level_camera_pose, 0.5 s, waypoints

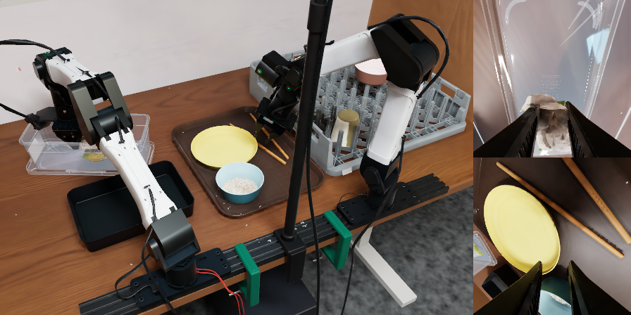R 67 731 955, -39 92 11, 87 40 -30, 28. L -433 750 959, -5 100 6, -4 -7 100, 28. Camera 811, 0 64 76, 100 0 0
R517683489461592511587540470028 L392687490495600506496493600028

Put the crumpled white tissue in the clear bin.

R518685488463592512587539470028 L392687490494600508498492600025
